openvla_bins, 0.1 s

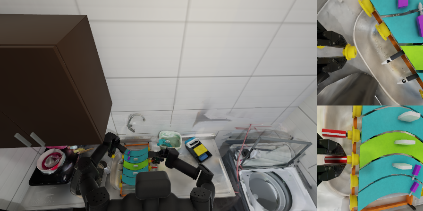R -49 511 1324, -43 54 73, -8 -82 56, 17. L -441 465 1338, -29 76 58, -45 42 -79, 21. Camera 1352, 3 -70 -72

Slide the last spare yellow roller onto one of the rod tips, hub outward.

128 128 128 128 128 128 0 131 132 124 130 120 109 0
